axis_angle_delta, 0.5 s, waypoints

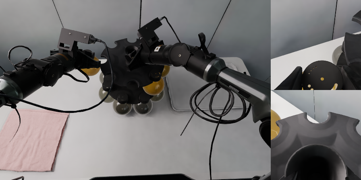R 439 5 251, 59 57 -56, 69 -72 0, 37. L 441 169 253, 80 -25 -54, -31 -95 -2, 41. Camera 1 16 687, 55 -3 -84, -3 -100 2

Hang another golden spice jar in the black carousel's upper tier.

right gripper: 3.5
left position: -0.2 -0.1 0.2; rotation: -0.57 -0.43 -0.70 0.2; gripper: 3.6
